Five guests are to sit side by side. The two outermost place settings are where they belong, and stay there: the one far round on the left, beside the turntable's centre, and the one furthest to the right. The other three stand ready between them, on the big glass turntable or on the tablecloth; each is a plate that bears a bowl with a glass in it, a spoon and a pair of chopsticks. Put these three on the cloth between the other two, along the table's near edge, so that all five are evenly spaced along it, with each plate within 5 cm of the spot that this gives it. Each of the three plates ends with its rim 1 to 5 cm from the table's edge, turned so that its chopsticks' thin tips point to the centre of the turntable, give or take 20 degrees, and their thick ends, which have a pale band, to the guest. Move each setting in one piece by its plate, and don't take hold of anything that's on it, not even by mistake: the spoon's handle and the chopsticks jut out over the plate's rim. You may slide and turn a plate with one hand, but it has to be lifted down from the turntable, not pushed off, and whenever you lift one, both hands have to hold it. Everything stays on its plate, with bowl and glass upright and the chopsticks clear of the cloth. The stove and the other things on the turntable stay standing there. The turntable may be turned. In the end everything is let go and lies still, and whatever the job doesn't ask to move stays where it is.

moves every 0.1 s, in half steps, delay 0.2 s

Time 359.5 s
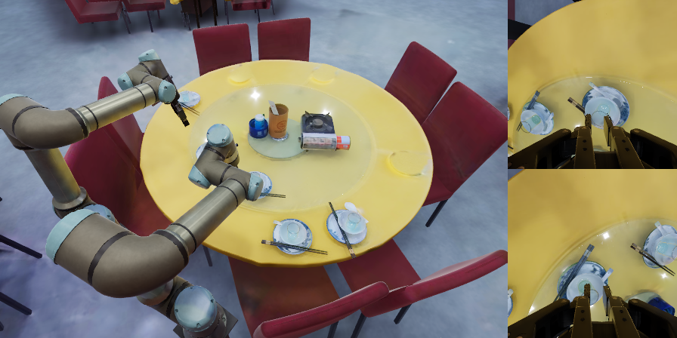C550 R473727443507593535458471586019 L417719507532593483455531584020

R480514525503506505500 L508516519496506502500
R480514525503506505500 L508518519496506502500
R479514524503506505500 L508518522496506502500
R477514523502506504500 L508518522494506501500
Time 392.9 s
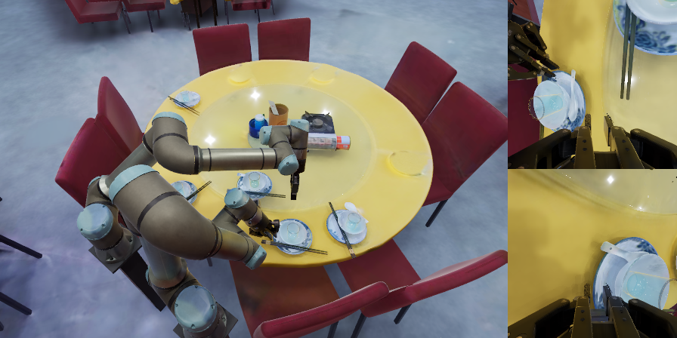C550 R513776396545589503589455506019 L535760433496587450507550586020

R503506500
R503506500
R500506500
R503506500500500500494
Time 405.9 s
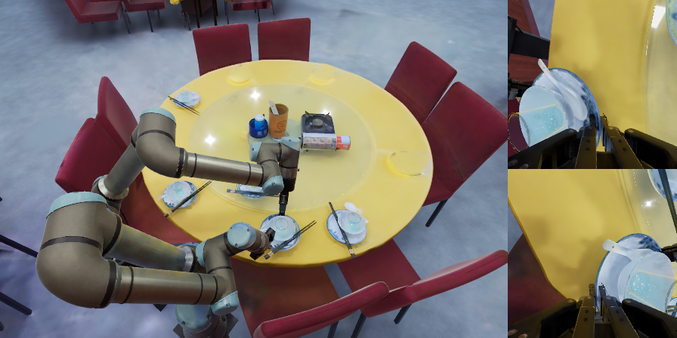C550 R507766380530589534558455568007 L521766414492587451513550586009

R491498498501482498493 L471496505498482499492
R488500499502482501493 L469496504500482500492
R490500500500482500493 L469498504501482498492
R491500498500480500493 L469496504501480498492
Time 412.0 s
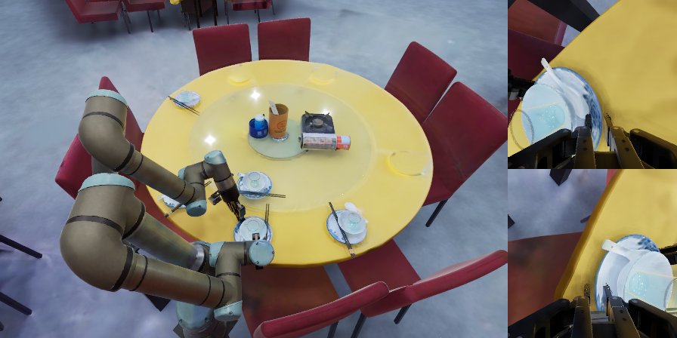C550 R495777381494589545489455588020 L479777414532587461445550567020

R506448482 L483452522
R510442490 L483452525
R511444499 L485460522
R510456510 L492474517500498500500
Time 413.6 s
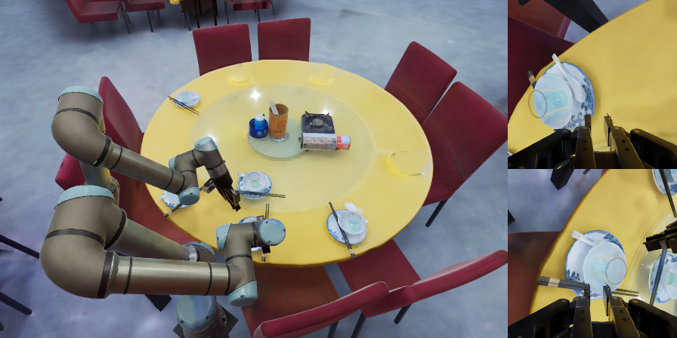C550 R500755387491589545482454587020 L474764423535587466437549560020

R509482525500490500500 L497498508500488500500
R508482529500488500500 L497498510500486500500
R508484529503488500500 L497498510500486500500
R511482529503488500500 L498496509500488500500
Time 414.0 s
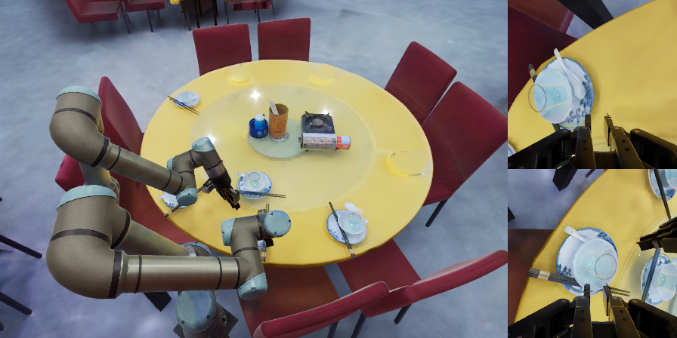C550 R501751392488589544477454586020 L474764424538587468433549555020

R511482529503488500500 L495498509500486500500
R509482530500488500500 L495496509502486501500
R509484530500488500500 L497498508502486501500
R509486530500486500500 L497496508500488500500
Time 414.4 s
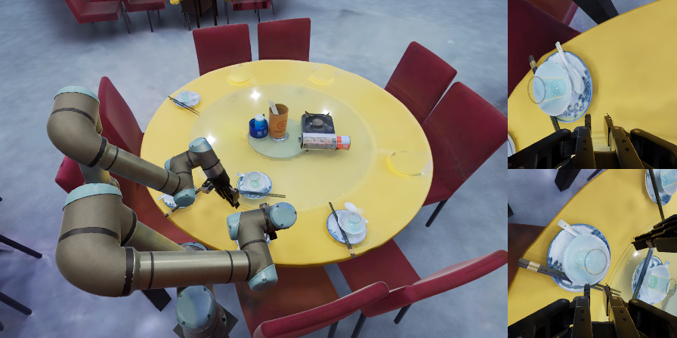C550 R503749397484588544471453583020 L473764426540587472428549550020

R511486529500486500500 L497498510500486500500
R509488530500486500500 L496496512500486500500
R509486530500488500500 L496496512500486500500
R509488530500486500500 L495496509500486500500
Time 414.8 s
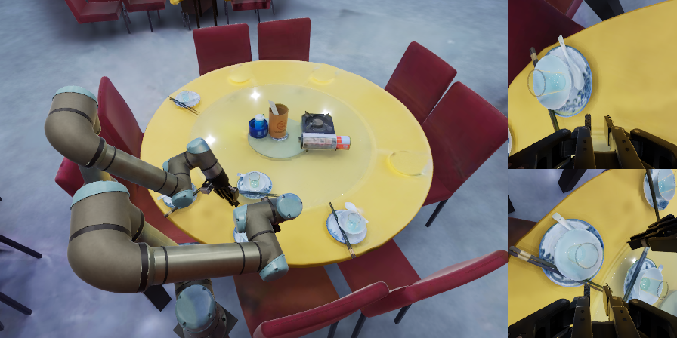C550 R504746402480588543464453581020 L473763427542587475424549543020

R509488530501486498500 L497496510500486500500
R511490531503486500500 L496494512500486500500
R509492530502486501500 L494494513500486500500
R511490531502484501500 L494494513500484500500
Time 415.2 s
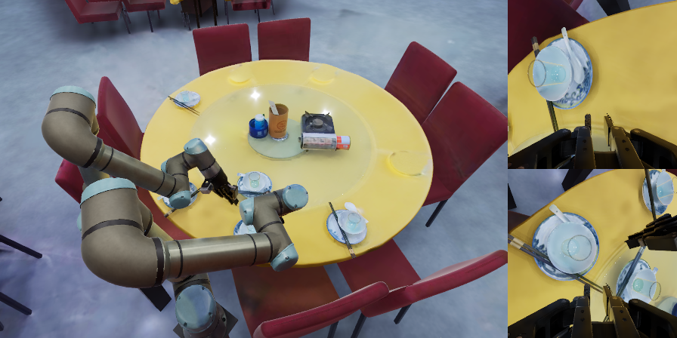C550 R506744407477588541458453577020 L472763429544587479421548537020

R511492531500484500500 L493494515501484498500
R511492531500486500500 L496494512501486498500
R511494531500486500500 L494494513500486500500
R511494531500484500500 L494492513500486500500
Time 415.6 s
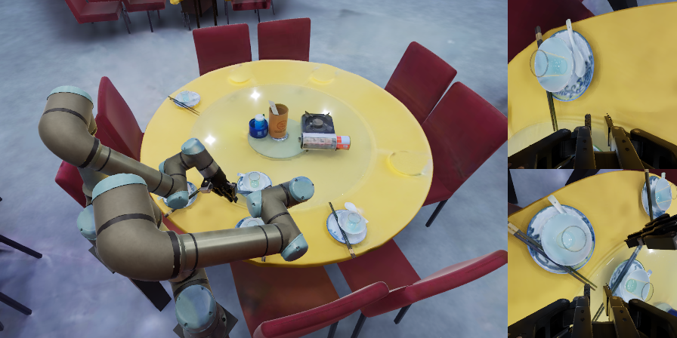C550 R508743413473588540451452573020 L471762431546587483418549529020

R512496530500484500500 L492492517500486500500
R512496530500484500500 L492492517500486500500
R512496530500484500500 L492492517500484500500
R511498531501484498500 L492490517500484500500
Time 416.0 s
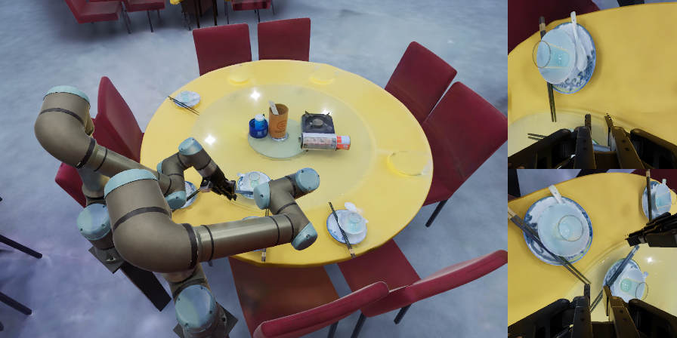C550 R510742418469587537445452568020 L470761434547587487416549522020

R511500531500484500500 L491490518500484500500
R511502531500484500500 L494490518500486500500
R514500531500484500500 L492492519500486500500
R512502530500484500500 L492490519500486500500
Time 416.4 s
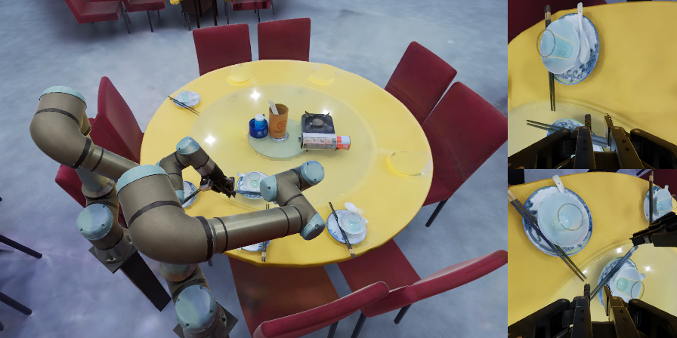C550 R512742424465587534438451562020 L469759436548587492414549514020

R512502530502484501500 L491490518500486500500
R511504531500484500500 L491490518500486500500
R511506531500484500500 L492492519501486498500
R511506531500482500500 L491490521500484500500
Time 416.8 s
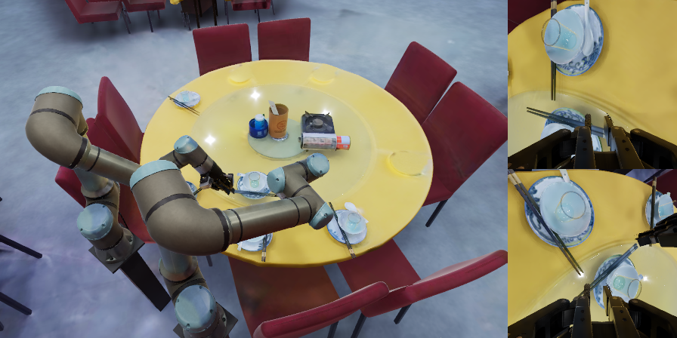C550 R514743429462587531433451555020 L468757440549587496413549507020

R512506530502482501500 L491490521500484500500
R511508529500484500500 L491490521500486500500
R511510529500484500500 L495490522501488498500
R509512530500484500500 L495492522501488498500
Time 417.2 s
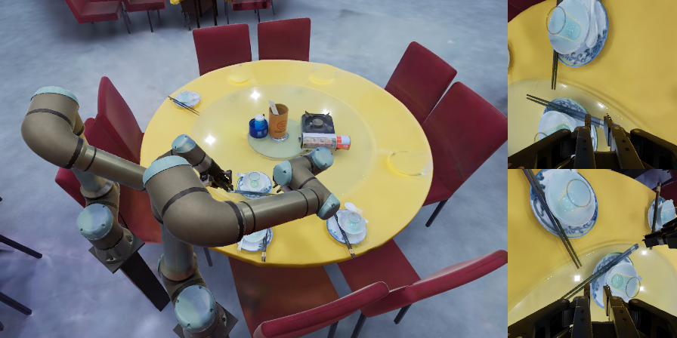C550 R516744434458587527427450547020 L466756443549587500413549499020

R509512530500482500500 L494492521498488499500
R509512530500484500500 L494492521498486499500
R509514527500484500500 L495492522500488500500
R507516526500484500500 L497494520501490498500
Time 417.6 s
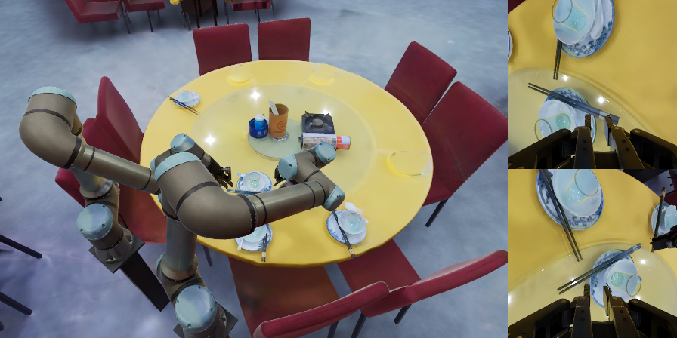C550 R518746439455587523423450540020 L466755446549587504413549492020

R505516527500484500500 L498496519
R504516524500486500500 L499496517501494498500
R504512518500490500500 L499500514
R502512514500492500500 L501502511
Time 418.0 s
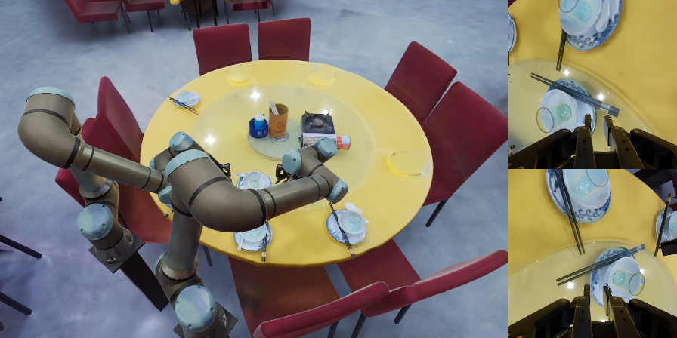C550 R519749444453586518420450532020 L465754450550587507414550488020

R500512513500494500500 L503504510
R499514514500494500500 L503504510
R500514513501494498500 L503502510
R500512513501494498500 L501502508
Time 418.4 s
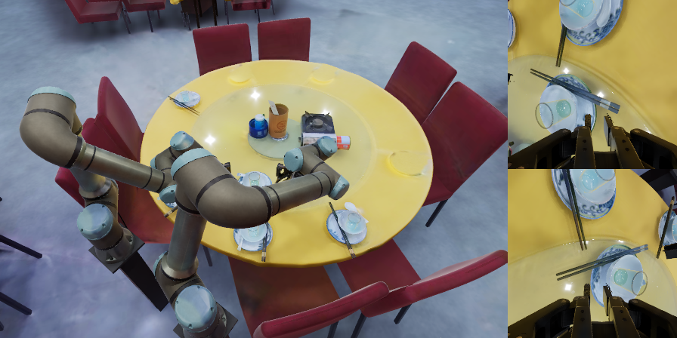C550 R519752447452586516418449528020 L465754452549587508414550487020

R500510510 L502502507
R498508509 L502504507
R498508506 L503506505
R498508506 L503506505
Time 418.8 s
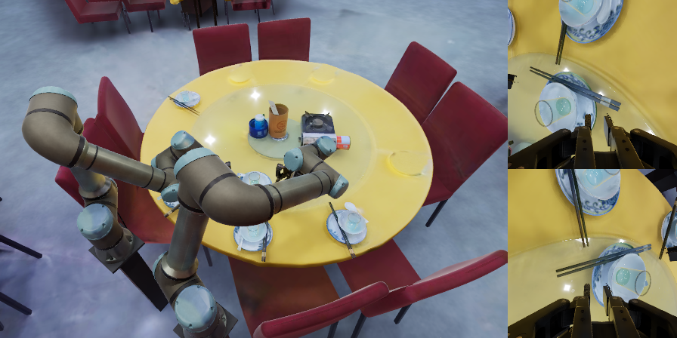C550 R519754448452586515418450526020 L465755453549587508414550487020

R496508505 L505504504
R496508505 L505504504
R496508505 L502504504
R496508505 L502504504
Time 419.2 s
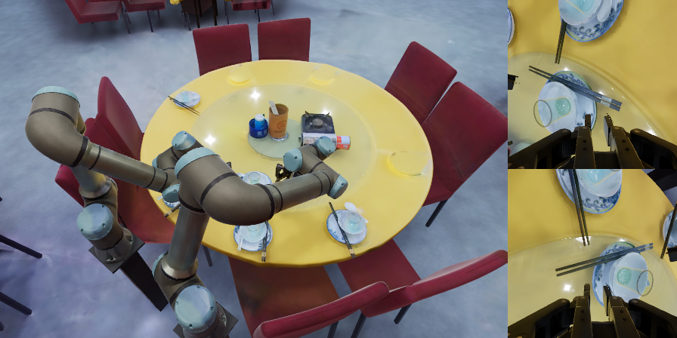C550 R519755449452587515417450526020 L466756453549587508414550487020

R496506505 L502502504
R498506503 L503504502
R498504503 L503502502
R498504503 L503502502
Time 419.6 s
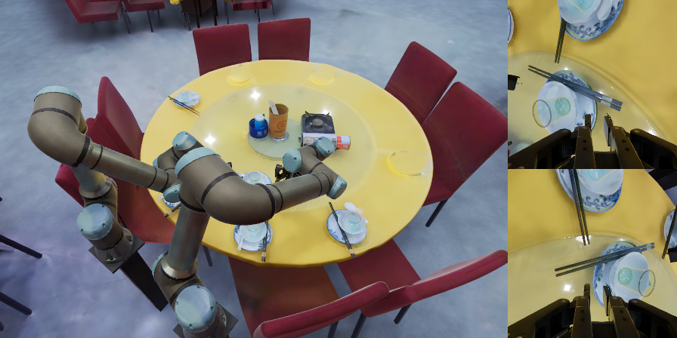C550 R518756450452587515417450526020 L466757454549587508414550487020

R496504505 L502502504
R496506505 L502502504
R498504503
R498504503 L502502501
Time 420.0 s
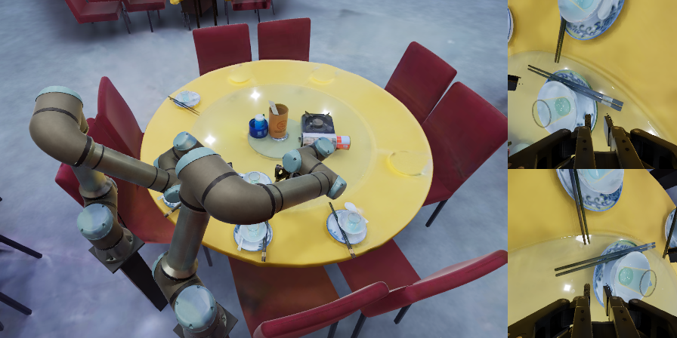C550 R518757450452587515417450526020 L467757454549587508414550487020

R496504502 L502504501
R496506502 L503504502
R496506502 L502504501
R498502503 L502504501
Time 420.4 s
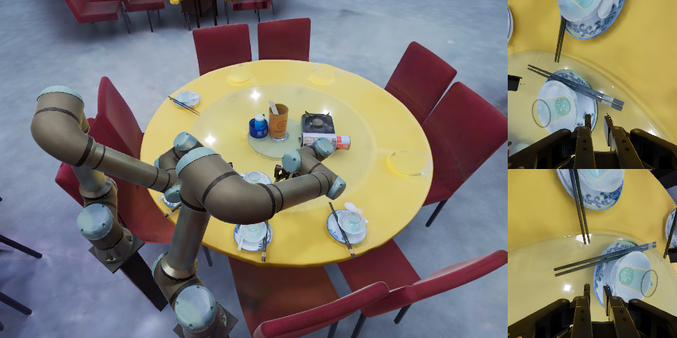C550 R518758450452587515417450526020 L467758454549587508414550487020

hold
hold
hold
hold
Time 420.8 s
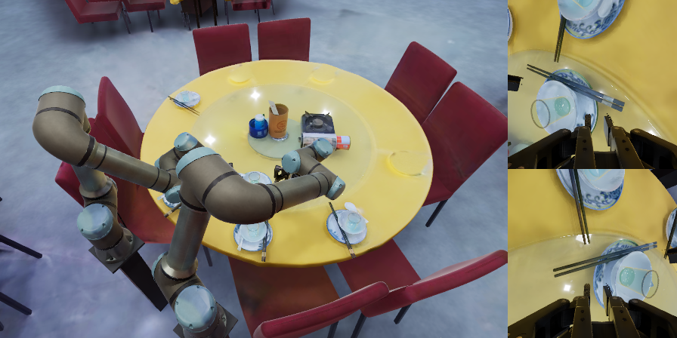C550 R517759450452587515417450526020 L467758454549587508414550487020

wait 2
R496510502 L506510502
R492518504 L512518501
R490518503 L512518501
R490516503 L513514500
R490518503 L513514500
R490520503 L514516501
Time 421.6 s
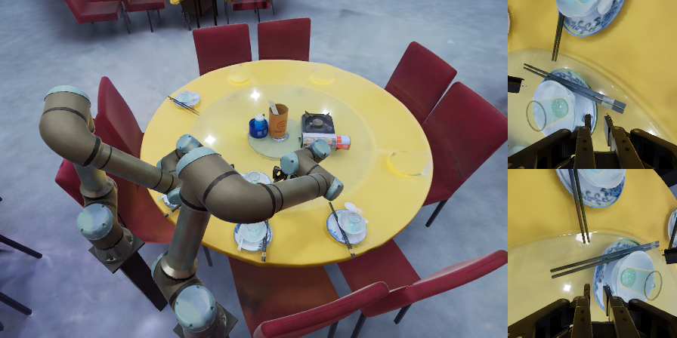C550 R516761451452587515417450526020 L469761454549587508414550487020

R490518503 L513516500498500499500
R492516504 L513514500
R492516504 L513514500
R493514502 L510510503
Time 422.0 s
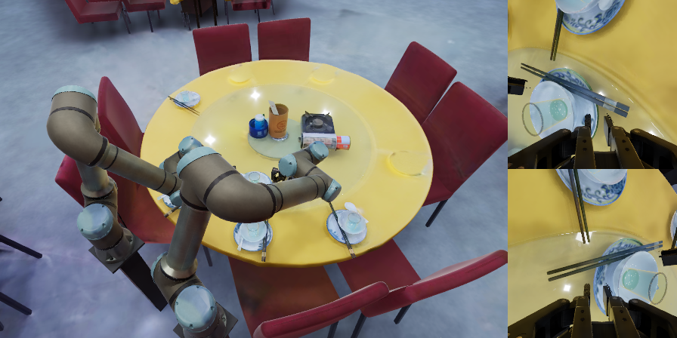C550 R515764452452587515417450526020 L471764455549587508414550487020

R493514499 L509510502
R492512501 L509510502
R494512501 L509510502
R493510502 L507508501
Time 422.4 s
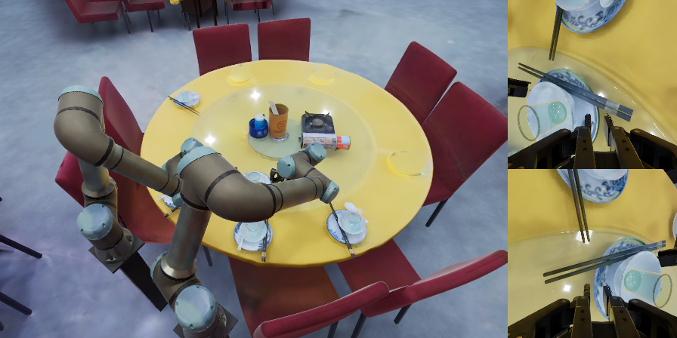C550 R514766452452587515417450526020 L472766455549587507414550486020

R494510501 L507506501
R494510501 L507504501
R497508500 L506504499
R497506500 L506504499
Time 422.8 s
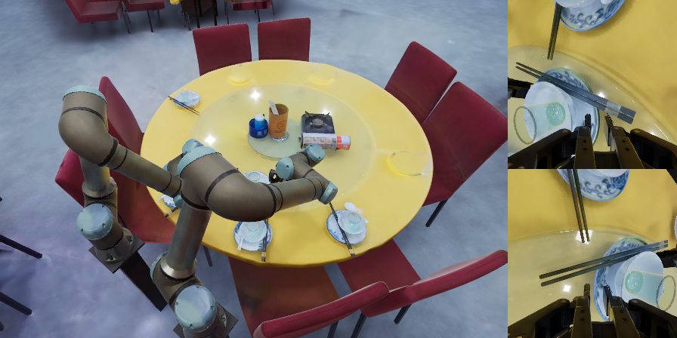C550 R513768452452587515417450526020 L473768455549587507415550486020

R497506500 L506504499
R496506499 L504504501
R496506499 L506502499
R496506499 L506504499
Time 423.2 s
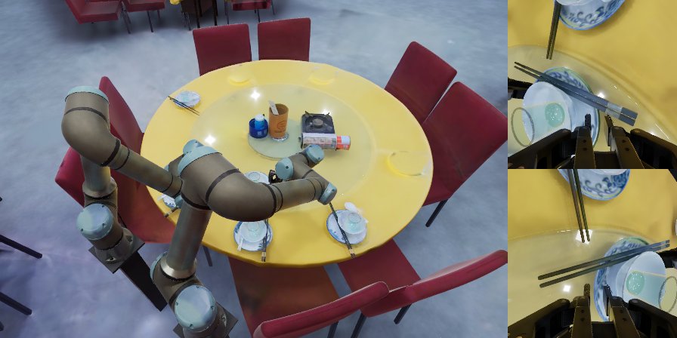C550 R512769453452587515417450526020 L474769455549587507414550486020

R497506500 L506504499
R497506500 L504504501
R497506500 L504502501
R497506500 L504502501
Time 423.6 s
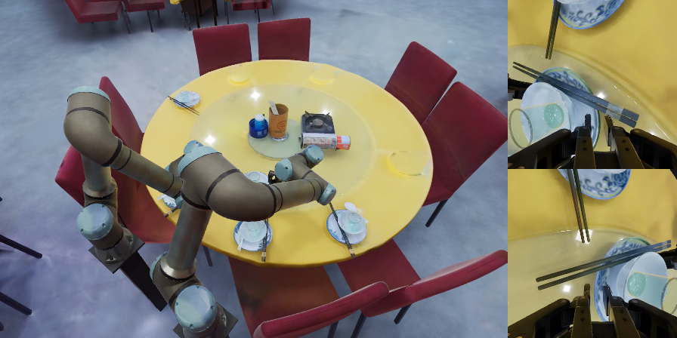C550 R512770453452587515417450526020 L474770455549587507415550486020

R497506500500498500494 L506502499500500500494
R497506500500498500494 L506504499500500500494
R497504500500500500489 L506502499500500500489
R498502499500500500495 L504500501500500500494
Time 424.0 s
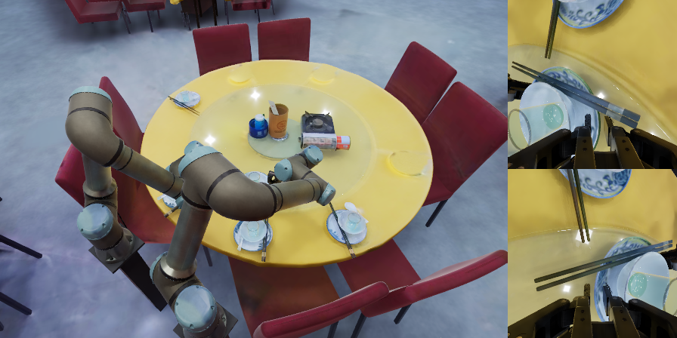C550 R511771453452587515417450525017 L474771455549587507414550486017

R498502499500500500491 L504498501500500500490
R498500499500500500495 L503500500500500500494
R498500499499500502491 L503500500500500500491
R498502499499500502492 L503500500500500500491
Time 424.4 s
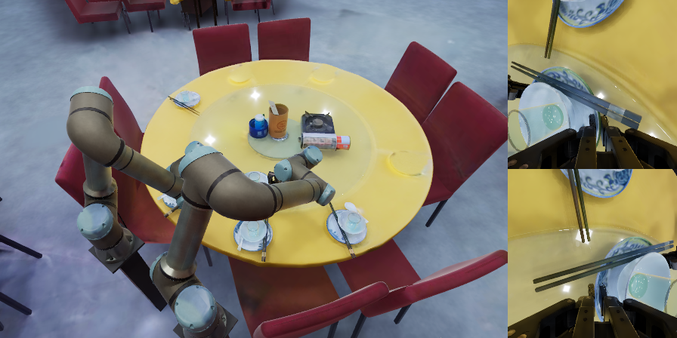C550 R511771453452587515417450525009 L475771455549587507414550486009

R498500499499500502492 L503500500500500500491
R498502499500500500492
hold
hold
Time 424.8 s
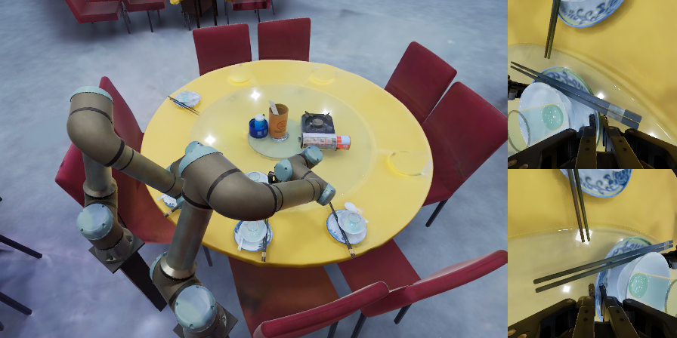C550 R511771453452586515417450525008 L475771455549587507414550486009

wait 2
R498498499 L503496500
R498494499 L501492498
R498486499 L500484500
R500480500 L500478500
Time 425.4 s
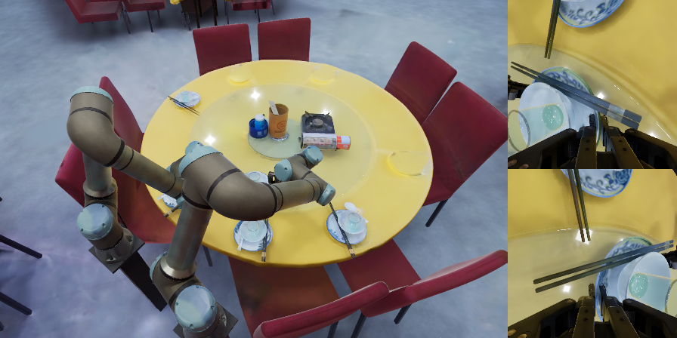C550 R511771453452587515417450525008 L475771455549587507414550486009

R502474501 L502472501
R502474501 L503472500
R504478501 L503476500
R503484500 L500482500
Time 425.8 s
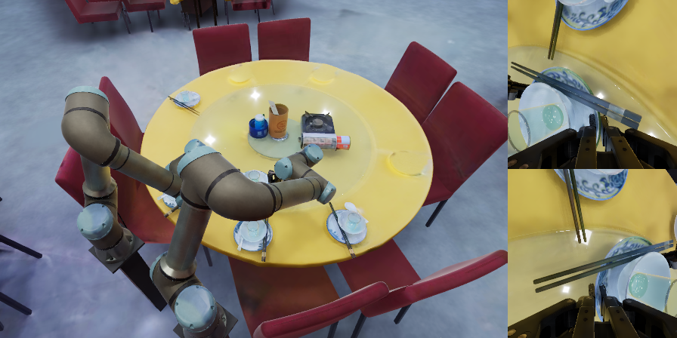C550 R511768453452586515418450526008 L475768455549587507414549486009

R504490501 L502488501
R503492500 L502492501
R504496501 L503496500
R503498500
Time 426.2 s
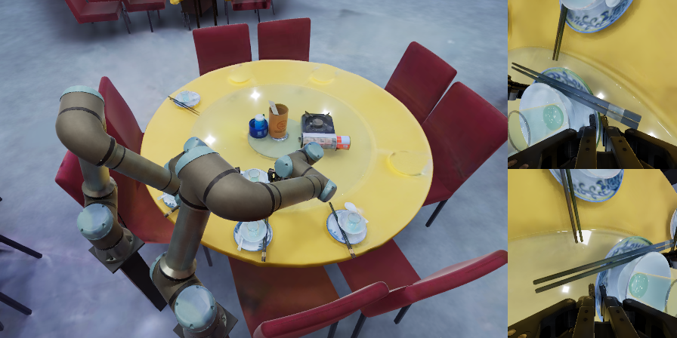C550 R511766453452586515418449526008 L475765455549587507414550486009

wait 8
R496500502 L495500503
R491500505 L489500507
R481500511 L480500512
R475502516 L473502515
R471502518 L469502516
R470502519 L468502518
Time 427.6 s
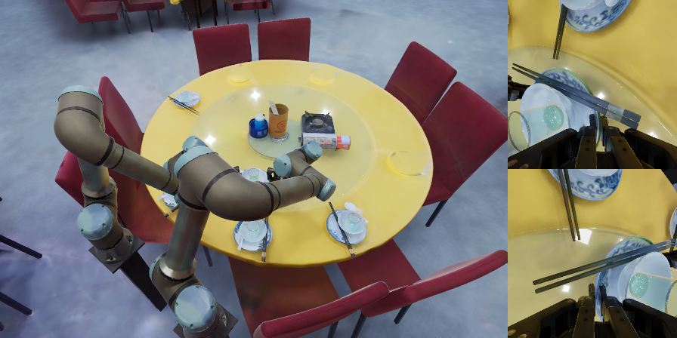C550 R509765454452587515417450525008 L473765456549587507414550486009

R470502519500498500492 L468502518500498500492
R471502521 L468502518
R472502519 L469502516
R470502519 L468502518
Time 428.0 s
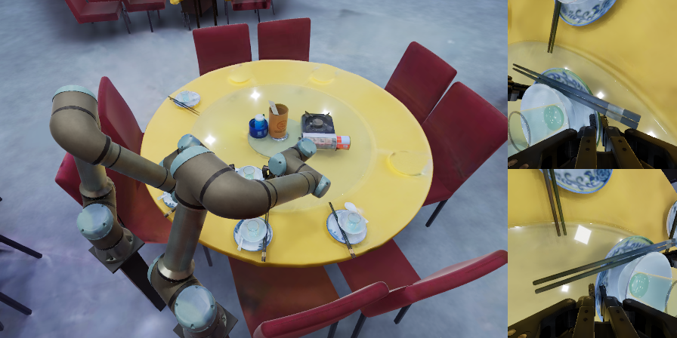C550 R504765458452587515417450525008 L468765459550587508415550486009

R470502519 L468502518
R470504519 L469502516499498502492
R472504519 L469502516
R471504518499498502492 L469502516
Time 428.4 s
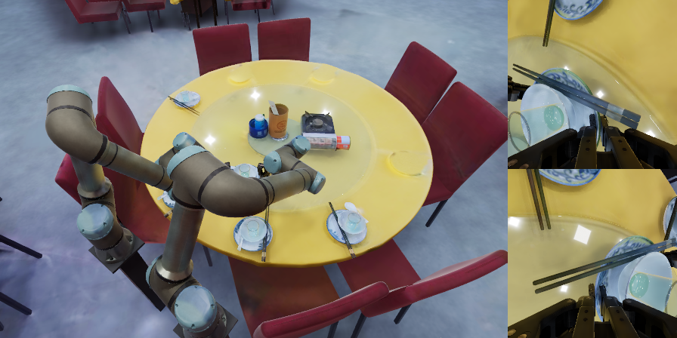C550 R499765461452587514417450524008 L463765462550586508415550485009

R470504519 L468504518
R471502518 L468504518
R471502518 L468504518500498500492
R470502519 L468502518
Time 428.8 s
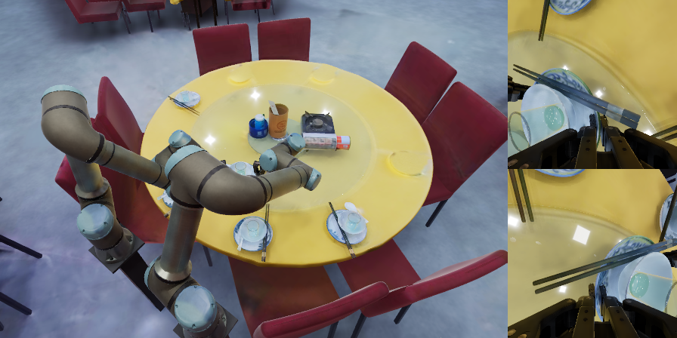C550 R495765464452587514417450524008 L458764465549587508415550485008

R470502519 L468502518
R470502519500498500492 L468502518
R471502518 L469504516
R470504519 L468504518502498501492
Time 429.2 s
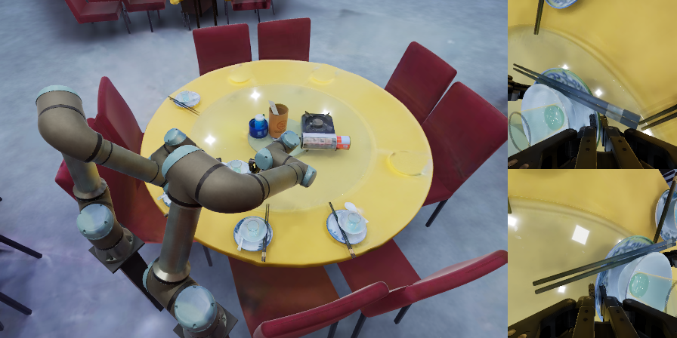C550 R490765467452587514417450524008 L453764468549587508415550484008

R470504519 L468504518
R470502519 L468502518
R470502519 L468502518
R471502518 L469502516
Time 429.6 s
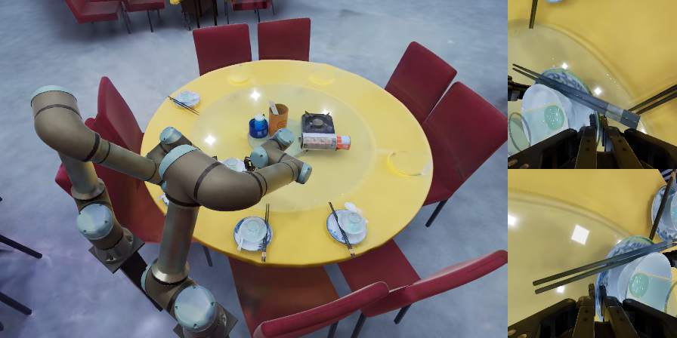C550 R485766471452587513416450523008 L448765471549587509415550484008

R470502519500498500492 L469504516499498502492
R472502519 L469502516
R470502519 L468504518
R470504519 L468502518
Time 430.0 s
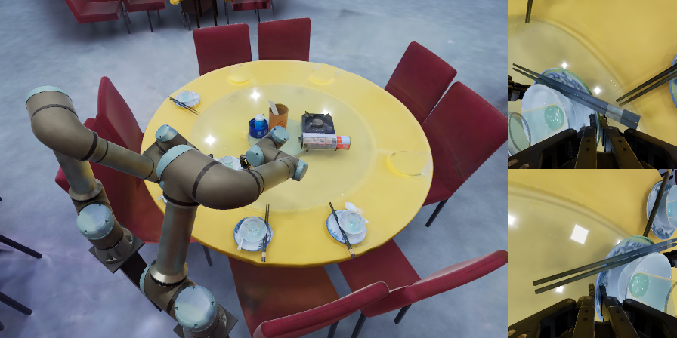C550 R480765474452587513416450522008 L443764474549587509415550483008

R470504519 L469504516
R470504519 L468504515
R471502518499498502492 L469502516500498500492
R470502519 L469502516
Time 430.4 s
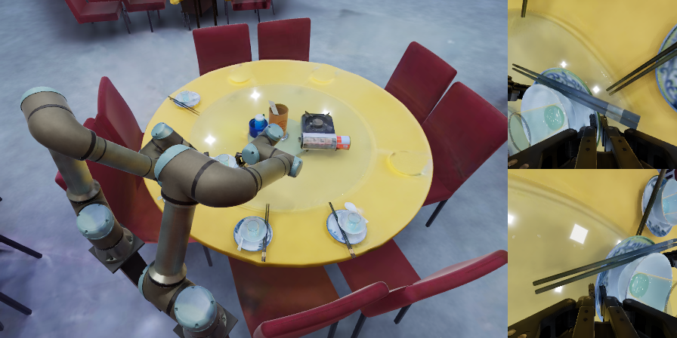C550 R475765477452587513416450522008 L438764477549587509415550483008

R471502518 L469502516
R469504516 L468504515
R470502519 L468504515
R470504519 L469504516
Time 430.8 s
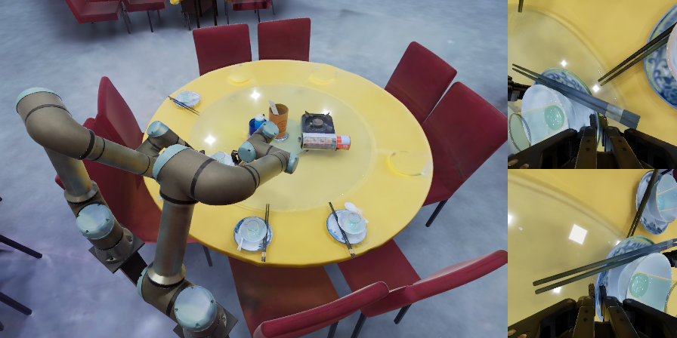C550 R470765480452587512416450521008 L433764480549587510415550483008

R470502519 L469504516500498500492
R471502518500498500492 L469502516
R471502518 L469502516
R470504519 L468502518
